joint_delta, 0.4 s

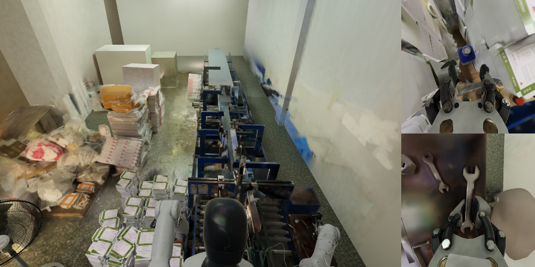R joints -37 -33 64 -30 -49 -27 39, 489 -727 255, 55 -21 -81, -11 -98 18, 15. L joints 150 90 -98 -97 -160 13 44, 443 360 270, 30 64 -71, 93 -37 6, 51. Camera -373 61 1634, 83 2 -55, 3 -100 0

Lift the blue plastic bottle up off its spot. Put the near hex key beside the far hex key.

R400567550341586550586514 L540468498531531496515501
